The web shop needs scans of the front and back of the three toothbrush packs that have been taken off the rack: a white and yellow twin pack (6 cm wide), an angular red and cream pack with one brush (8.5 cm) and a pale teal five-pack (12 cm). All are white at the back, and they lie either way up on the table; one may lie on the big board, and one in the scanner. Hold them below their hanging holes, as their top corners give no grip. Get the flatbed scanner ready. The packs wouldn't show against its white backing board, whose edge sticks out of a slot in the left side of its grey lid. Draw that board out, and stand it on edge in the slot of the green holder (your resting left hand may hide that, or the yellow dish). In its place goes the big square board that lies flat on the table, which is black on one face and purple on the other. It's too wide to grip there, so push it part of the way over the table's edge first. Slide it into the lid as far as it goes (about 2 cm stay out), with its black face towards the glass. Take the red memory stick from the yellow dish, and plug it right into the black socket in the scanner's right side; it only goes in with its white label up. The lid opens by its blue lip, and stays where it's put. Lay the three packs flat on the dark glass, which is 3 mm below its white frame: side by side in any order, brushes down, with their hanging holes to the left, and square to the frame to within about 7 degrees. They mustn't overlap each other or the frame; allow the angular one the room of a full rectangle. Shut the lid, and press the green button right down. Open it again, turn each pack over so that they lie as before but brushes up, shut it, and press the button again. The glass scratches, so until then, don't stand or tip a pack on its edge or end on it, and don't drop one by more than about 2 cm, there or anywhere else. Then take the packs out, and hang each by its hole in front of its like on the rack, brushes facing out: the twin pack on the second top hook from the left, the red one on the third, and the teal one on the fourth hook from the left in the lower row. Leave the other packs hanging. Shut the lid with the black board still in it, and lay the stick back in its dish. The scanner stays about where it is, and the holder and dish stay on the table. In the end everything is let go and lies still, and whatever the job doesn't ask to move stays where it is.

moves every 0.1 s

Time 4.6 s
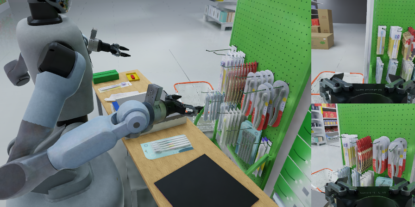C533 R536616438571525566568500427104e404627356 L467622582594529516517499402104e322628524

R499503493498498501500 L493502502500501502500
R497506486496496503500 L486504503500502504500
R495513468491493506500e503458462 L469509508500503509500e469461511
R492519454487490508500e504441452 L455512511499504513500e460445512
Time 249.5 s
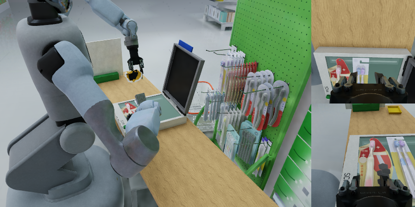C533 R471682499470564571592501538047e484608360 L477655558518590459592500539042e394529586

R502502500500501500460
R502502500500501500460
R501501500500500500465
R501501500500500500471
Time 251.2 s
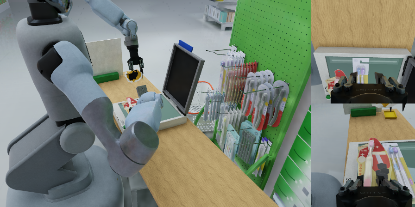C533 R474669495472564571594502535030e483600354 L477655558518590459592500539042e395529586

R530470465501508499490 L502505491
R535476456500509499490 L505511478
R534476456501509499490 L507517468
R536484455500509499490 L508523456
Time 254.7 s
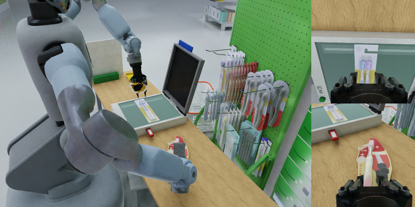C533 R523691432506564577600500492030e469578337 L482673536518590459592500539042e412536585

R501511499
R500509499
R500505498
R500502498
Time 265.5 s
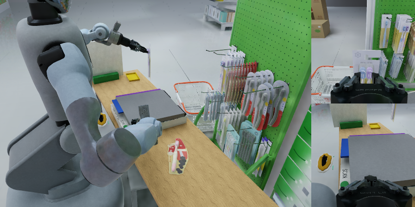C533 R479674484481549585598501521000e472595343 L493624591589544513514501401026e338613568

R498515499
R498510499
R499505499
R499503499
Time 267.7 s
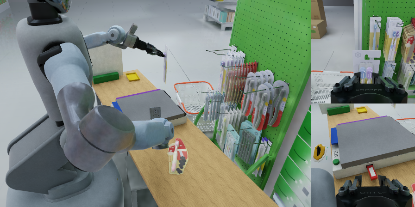C533 R496673460490564576599504510041e469575337 L519622571589545513515501401026e368615580

R550507461488509497507 L554493463
R549508460488509497500 L554493462
R549507460488509498500 L553495462e566501497
R551508460487509498500 L553495463
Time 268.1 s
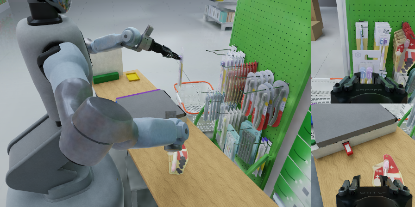C533 R515677442500578563600502496045e468570336 L541620555589544513514501401026e395617579

R538511473491507498500 L554494464
R525515487495504499500 L555495464e563496482
R510515498 L551497476e552487488
R504510503 L547498486
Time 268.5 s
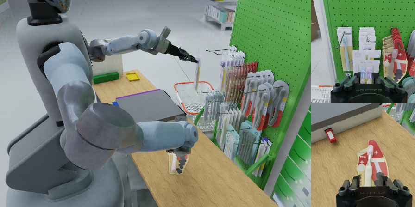C533 R524683436504582557600501491045e469574337 L562619542589544512513501401026e418616572

R501504504 L536502499
R500500503 L525504503e517482503
R500498502 L512503507e506484507
R500498502 L504500505
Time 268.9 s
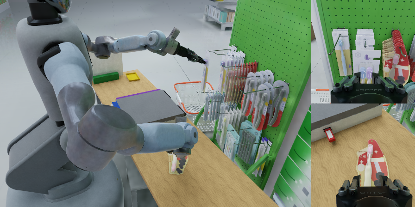C533 R524684437504582557600501491045e469575337 L570619541589544512514501401026e426611571

R500498502 L501500503
R500498502 L500500502
R500498502 L500499502
R500498502 L500499502
R500498502 L500499502
R500499502 L500499502
L500500502
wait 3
L506498502
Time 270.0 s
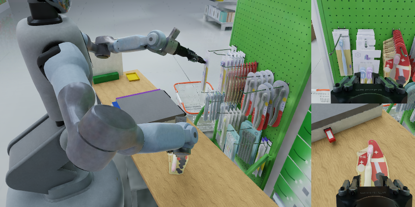C533 R524684437504582557600501491045e469575337 L571620542589544513514501401026e426610572

L511496503
L513494502e510480506
L513495501e510475508
L511496505
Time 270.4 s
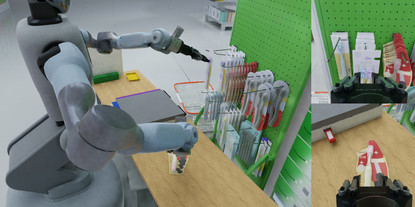C533 R524684437504582557600501491045e470575337 L575618542589544512514501401026e429604573

L509500504
L508501501e505484504
L508500499e506481506
L508499503
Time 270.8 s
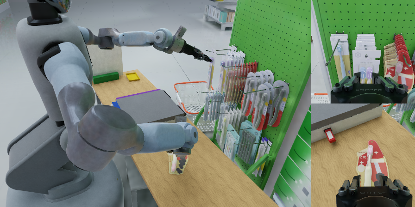C533 R524684437504582557600501491045e470575337 L578618543589544512514501401026e431599574

L507501503
L505501500
L502500499e501492502
Le501493503
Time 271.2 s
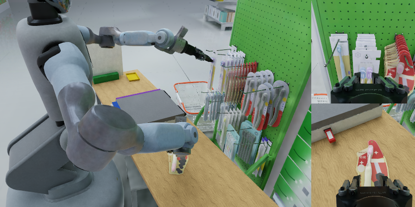C533 R524684437504582557600501491045e470575337 L580618543589544512514501401026e433597574

hold
hold
hold
L503503501
L506505501
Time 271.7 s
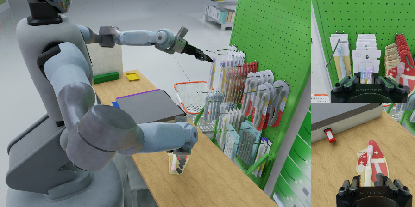C533 R524684437504582557600501491045e470575337 L581618544589544513514501401026e433596574

L508506501
L509507500e506489500
L509506501e506487501
L509504502
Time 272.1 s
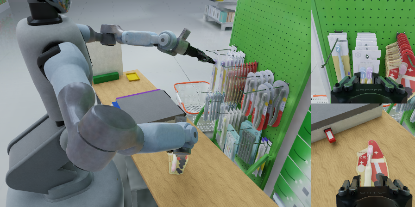C533 R524684437504582557600501491045e470575337 L584621544589544513514501401026e435594574

L509503501
L509502501
L506501501
L503500501e502495501
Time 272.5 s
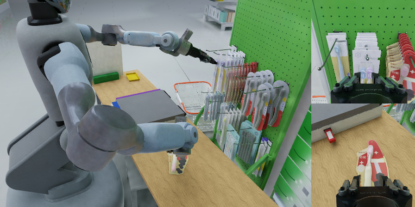C533 R524684437504582557600501491045e470575337 L587622544589544513514501401026e437593573

Le500495501
hold
hold
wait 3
R499505500 L500500500500501500516
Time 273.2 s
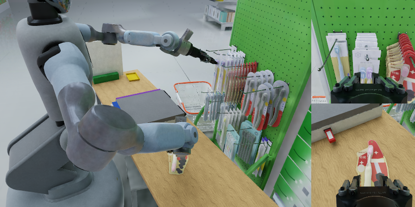C533 R524684438504582557600501491045e470576337 L587622544589544512513501401026e437592573

R498511501 L500500500500501500516
R497515500 L491496499501500500514
R497516499500499500500 L483492497501500500505
R499515499 L475489494
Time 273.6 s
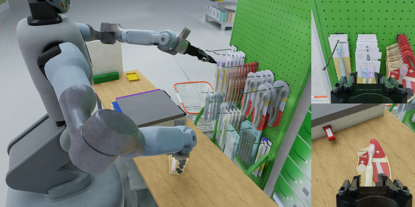C533 R523688439504581558600500492045e470578338 L584620545589544513513502401041e435591575

R499514498 L470487492e482493515
R500514499 L468486491e481491515
R500515500 L469483491
R499511500 L477488493
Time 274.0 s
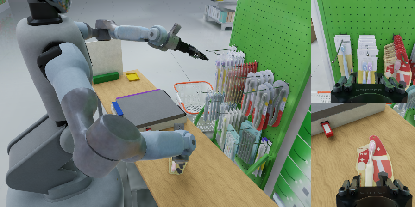C533 R523693439504581558600500493045e471582339 L571614543589544513514501401041e427589581

R499507498 L486492494
R500504497499501500460 L493497496
R500503498499501501460 L497499498e499495502
R499502498500500501466 Le500495501
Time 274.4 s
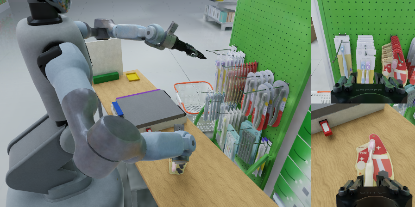C533 R524694439504582558600500492030e471583339 L568612542589544512513501401041e426588582

R499502498500500500471
R499502498500500500471
R498502498499500501471
R499502497
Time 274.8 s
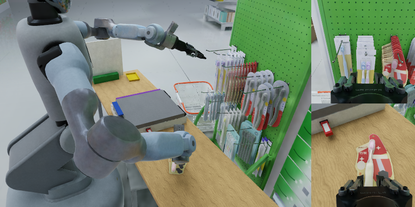C533 R523694439504581558600500492030e471583339 L568612542589544512513502401041e425587582

R500502498
R500502498
R499502498
R499502497
R499502497
R500502498
R500502498
R499502497
R499502497
R500502497
R499502497
R499502497
R499487498 L497503496496499500509
R499473498 L494505492492498500509
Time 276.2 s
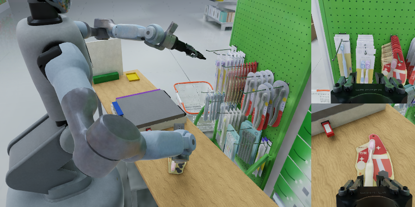C533 R523691439503582557600501492030e471581339 L567613541589545512514498401046e425589582

R505464503501501496490 L486511481484496500507
R506465507503501494490 L480515473477494500500
R510470518505501487490 L475520466472494500500
R518474527507502480490 L473520465470494500500
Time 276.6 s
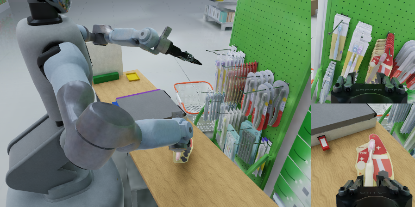C533 R529678444518577561598485489030e469574337 L559619529588548503522465409051e421598581

R517476534510502477490 L472521465470493500500
R519477535510503476490 L472521464470493500500e478543488
R518478537510503476490 L471523462469494500500e475546484
R519477539511503475490 L470523461467493500500
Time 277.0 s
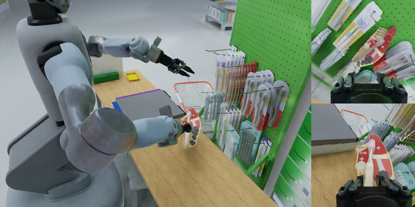C533 R538668457544558569588455482030e469577337 L549627517588547493530433432051e413612577

R520479537511503475490 L479520467473494500500
R521479536511503475490 L489518472480496500500
R523480535511504475490e497559519 L501512485489498500500
R525481534510504475490e495563525 L508508494497499500500
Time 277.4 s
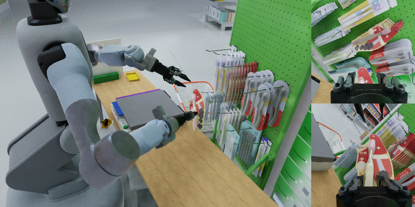C533 R549656476565520574560427468030e471599345 L544634505588544485534417456051e408623572

R524484529509505478490 L508502500
R524484525509505479490 L504500500
R517490518506503485490 L502499501
R512498510503502492490 L502498501
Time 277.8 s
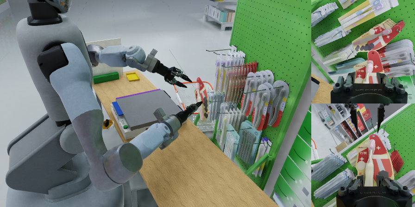C533 R556649486570494571537418457030e471617356 L545635505588545485535417457051e409623571

R508500502501501496490 L502498500
R503501500 L501498500
R501502498 L501498500
L501498500
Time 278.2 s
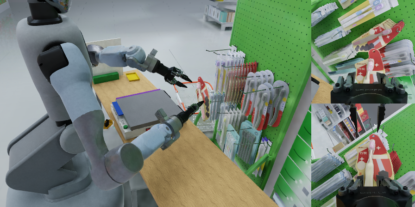C533 R557649486570492571535417456030e471618357 L545635505588544485535417457051e409623571

L501498500
L501498500
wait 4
L507503499
L514506497499501500500
L517510497
L517511499
